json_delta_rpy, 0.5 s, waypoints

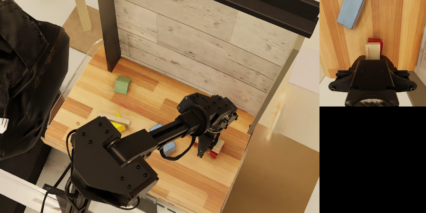R 301 -133 53, 2 -1 -100, 100 -8 2, 25. Camera 9 -160 886, 35 16 -92, 42 -91 0

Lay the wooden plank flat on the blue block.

{"arm": {"position": {"x": -1.6, "y": 8.1, "z": 16.0}, "rotation": {"roll": -0.1, "pitch": -0.1, "yaw": -3.3}, "grip": 0.28}}
